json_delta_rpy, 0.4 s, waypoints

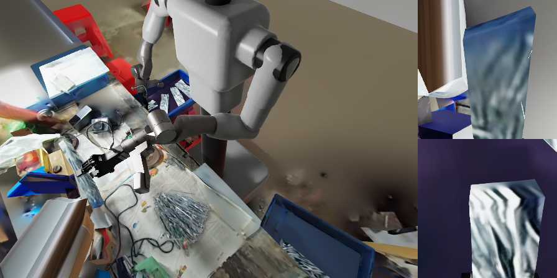R 119 -504 -122, 21 1 -98, -2 100 0, 49. L 524 27 296, 92 -24 -30, 31 0 95, 32. Camera 468 500 892, -40 -45 -80, -75 66 0

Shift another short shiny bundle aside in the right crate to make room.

{"right": {"position": {"x": -16.6, "y": 1.4, "z": 53.1}, "rotation": {"roll": 0.0, "pitch": 0.4, "yaw": -6.2}, "grip": 0.71}, "left": {"position": {"x": 0.0, "y": 0.0, "z": 0.1}, "rotation": {"roll": -0.1, "pitch": 0.0, "yaw": 0.1}, "grip": 0.00}}
